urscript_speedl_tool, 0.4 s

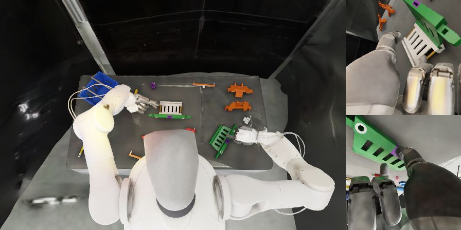R 338 1160 252, -29 94 19, 78 35 -52, 29, tips -48 -74 198, -45 -112 198, -25 -77 96, -5 -80 91, 13 -87 82. L -104 1114 426, 89 30 -35, -26 95 17, 58, tips -53 63 198, -51 132 199, -25 77 98, -4 79 93, 14 85 83. Camera 1210, 0 95 32, 100 0 0

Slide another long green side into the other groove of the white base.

speedl(in_tool([0.005, 0.000, 0.022, 0.00, 0.00, 0.00]), a=5) # right
rq_move(169) # right
set_thumb([0.000, 0.000, 0.000]) # right
set_index([0.000, 0.000, 0.000]) # right
set_middle([0.000, 0.000, 0.000]) # right
set_ring([0.000, 0.000, 0.000]) # right
set_little([0.000, 0.000, 0.000]) # right
speedl(in_tool([0.000, 0.000, 0.000, 0.00, 0.00, 0.00]), a=5) # left
rq_move(90) # left
set_thumb([0.000, 0.000, 0.000]) # left
set_index([0.000, 0.000, 0.000]) # left
set_middle([0.000, 0.000, 0.000]) # left
set_ring([0.000, 0.000, 0.000]) # left
set_little([0.000, 0.000, 0.000]) # left
